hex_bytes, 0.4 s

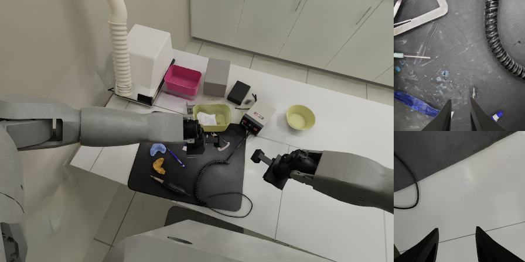R 280 737 146, -8 100 5, 58 0 81, 40. L 14 805 273, 16 99 0, -3 1 -100, 19. Base. Head 14 66. Camera 878, 1 91 41, 100 -1 0

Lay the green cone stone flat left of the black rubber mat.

8008008008008008008E97CA8728777FE831830C63800800800800800
